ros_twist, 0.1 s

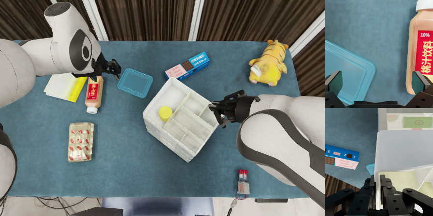R 433 -157 242, 36 53 -77, -83 55 0, 5. L 575 238 111, -7 -14 -99, -9 99 -14, 85. Camera 192 -17 845, 35 3 -94, 7 -100 -1

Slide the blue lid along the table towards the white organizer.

right_twist: {linear: {x: 0.000, y: 0.000, z: 0.000}, angular: {x: 0.00, y: 0.00, z: 0.00}}
right_gripper: {position: 0.000}
left_twist: {linear: {x: 0.049, y: -0.120, z: 0.003}, angular: {x: -0.27, y: -0.08, z: 0.00}}
left_gripper: {position: 0.085}
